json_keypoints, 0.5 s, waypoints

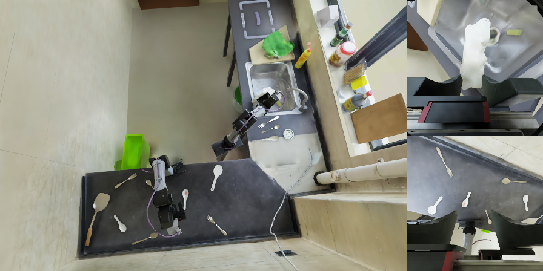R 273 -277 324, 50 -2 -87, -3 -100 0, 87. L -198 617 89, -56 54 -63, 83 35 -44, 46. Camera 242 -78 1632, -23 11 -97, 42 91 0
{"right": {"points": [213.1, -275.2, 427.9, 274.9, -223.9, 323.9, 271.5, -330.7, 324.1]}, "left": {"points": [-130.1, 552.2, 164.7, -170.4, 628.2, 74.8, -225.0, 605.3, 104.1]}}

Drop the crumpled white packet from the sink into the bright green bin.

{"right": {"points": [212.9, -275.1, 427.9, 274.9, -223.7, 324.0, 271.5, -330.6, 324.2]}, "left": {"points": [-131.8, 558.2, 199.7, -194.9, 634.1, 130.2, -214.2, 623.8, 140.9]}}
